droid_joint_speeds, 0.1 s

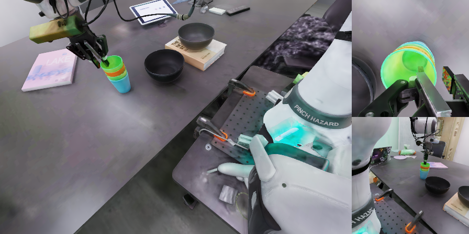R joints 15 38 5 -92 -6 120 74, 619 201 138, -13 -10 -99, 78 61 -17, 32. Camera 107 370 472, 38 -39 -84, -77 -63 -5

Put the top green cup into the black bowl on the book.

[0.01, -0.02, 0.00, -0.02, -0.01, 0.01, 0.00, 0.68]
